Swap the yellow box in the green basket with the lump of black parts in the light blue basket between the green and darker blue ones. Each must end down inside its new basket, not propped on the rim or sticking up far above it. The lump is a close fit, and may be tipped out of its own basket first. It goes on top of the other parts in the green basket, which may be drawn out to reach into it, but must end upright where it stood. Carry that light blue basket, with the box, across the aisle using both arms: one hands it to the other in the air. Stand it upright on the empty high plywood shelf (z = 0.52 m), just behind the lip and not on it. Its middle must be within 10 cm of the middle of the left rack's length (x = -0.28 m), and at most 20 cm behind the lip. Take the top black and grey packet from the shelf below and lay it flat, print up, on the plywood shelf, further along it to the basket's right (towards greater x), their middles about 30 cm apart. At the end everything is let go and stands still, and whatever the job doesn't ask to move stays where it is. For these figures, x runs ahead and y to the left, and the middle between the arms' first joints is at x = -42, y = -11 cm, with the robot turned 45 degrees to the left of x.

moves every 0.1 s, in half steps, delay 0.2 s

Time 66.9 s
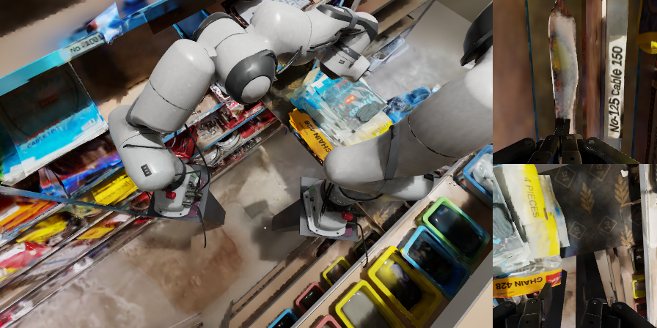C571 R688660349478597490539499408039e602549306 L539642452436504577501600496002e492588343

L447530572497508495497
L473536543496508493497
L494544518496508491497
L506548509496506491497
L506540507496506493497
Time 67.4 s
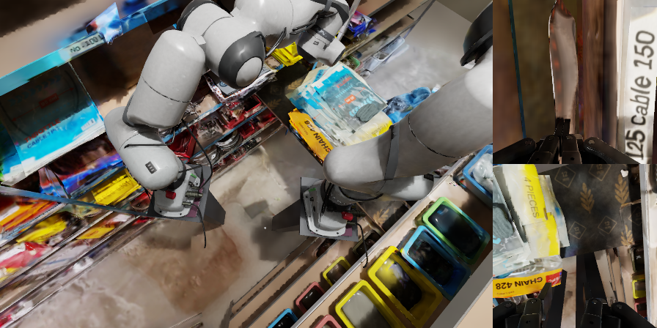C571 R688660349478597490539499408039e602549306 L524646469436506577503600494002e486586350

L504530507496504493497
L504526507498502492497
L502522508498502492497
L502522508498502492497
L502522508499502494497
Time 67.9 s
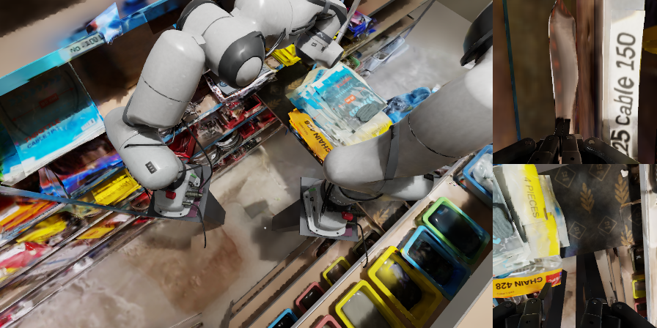C571 R688660349478597490539499408039e602549306 L525649469438508578503600493002e486586350

L499520506
L499516506
L499514506
L501510504
L501506504
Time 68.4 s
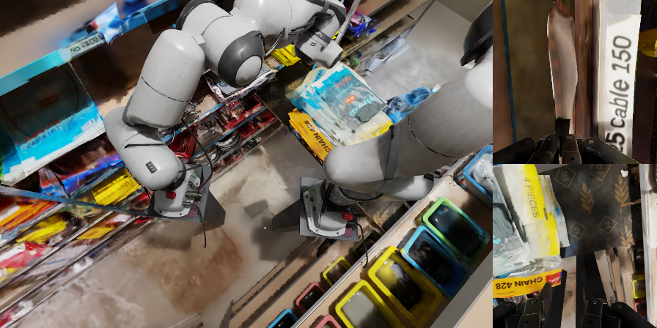C571 R688660349478597490539499408039e602549306 L525651469438510578506600492002e486586351

L502502501
hold
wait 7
L504500499492500494514
L504500499485500487509
L503502497473500480514
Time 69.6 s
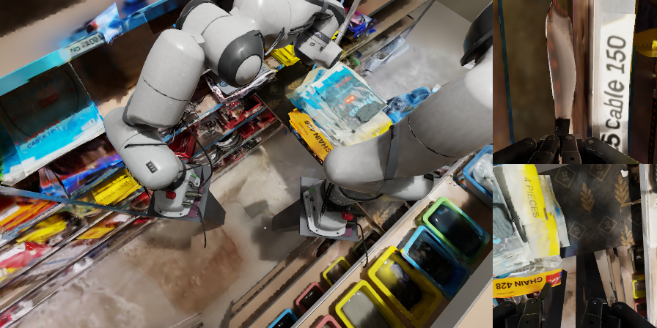C571 R688660349478597490539499408039e602549306 L525652470439510578506599492003e485586351

L497506495463498474505
L492496492456498469508
L491494488451498464500
L500480475455498467505
L509468461463498474500
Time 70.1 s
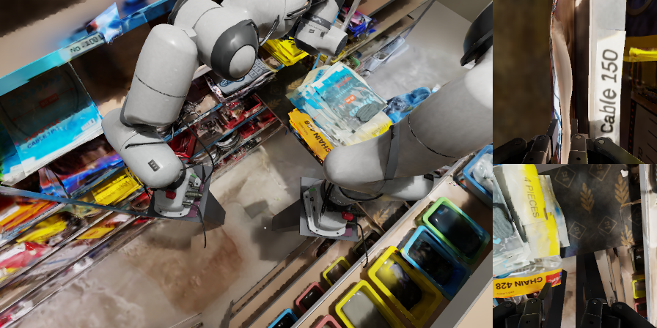C571 R688660349478597490539499408039e602549306 L527654470442530576519595477020e482583352

L526456434474500484500
L541452412481500490500
L553448391488500494500
L552444377492498500500
L540446382495498503500
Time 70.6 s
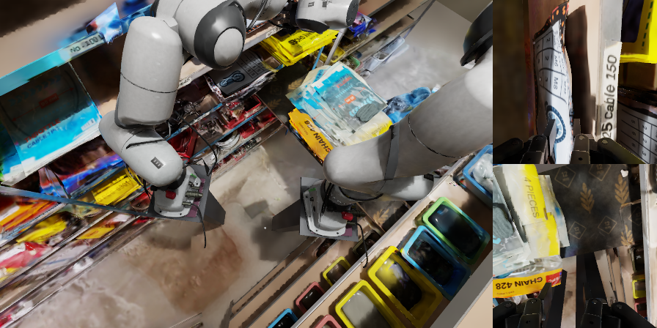C571 R688660349478597490539499408039e602549306 L533649464449552569533585460024e476576351

L529450393495496503500
L507464422497496503500
L488478449497494503500
L476488469497494503500
L471492474495494503500
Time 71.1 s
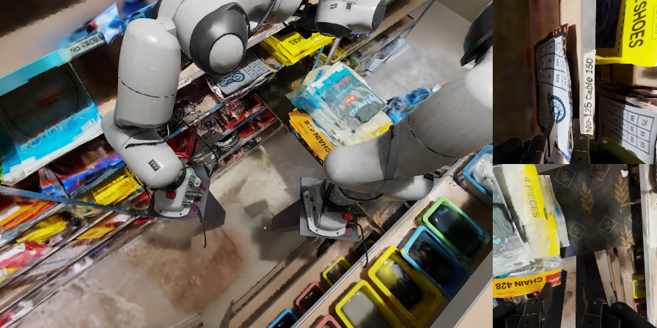C571 R688660349478597490539499408039e602549306 L543642451450552569533585459024e478573345

L473492473495494503500
L474492475497494503500
L479490478497496503500
L484490485
L491492490
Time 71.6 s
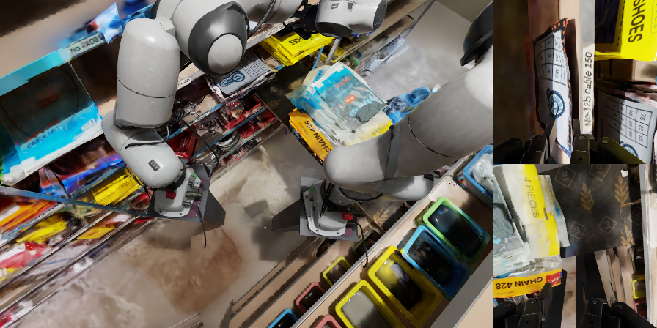C571 R688660349478597490539499408039e602549306 L541642449449553567533585459024e478572345

L497494495
hold
L504502501
L504504501
L505504503
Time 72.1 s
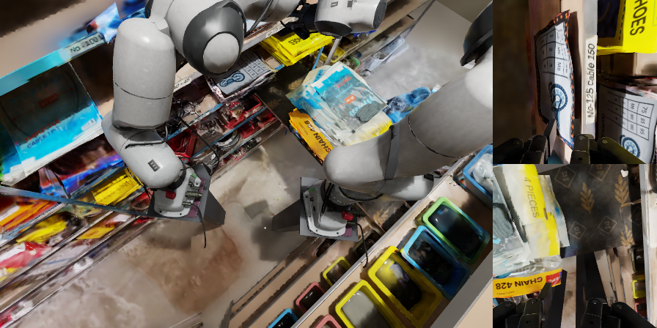C571 R688660349478597490539499408039e602549306 L539640447448553567533585458024e476570343

L503502503
L503502503
L503502503
L505502503
L505502503
L505502503
L505502503
L505502503
L505502503
L505502503
L503500503
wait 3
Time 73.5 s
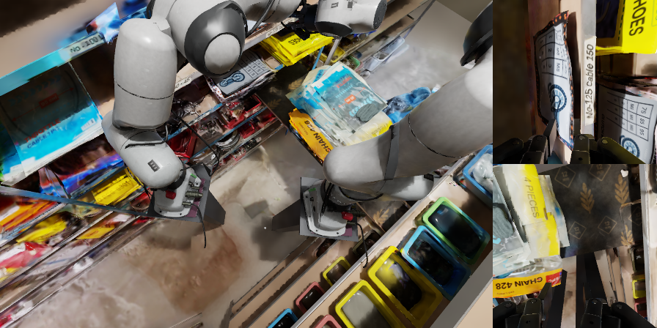C571 R688660349478597490539499408039e602549306 L540641447448553567532585458024e477570343

hold
hold
hold
hold
hold
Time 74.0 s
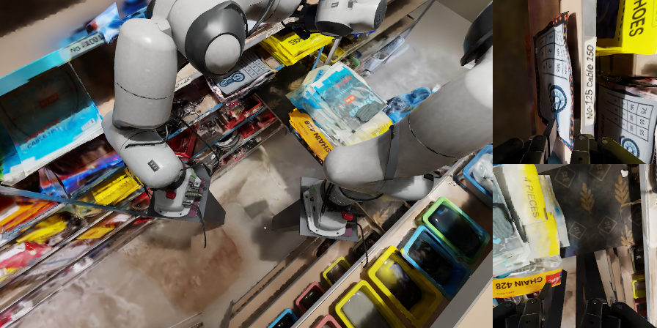C571 R688660349478597490539499408039e602549306 L540641447448553567532585458024e477570343

done
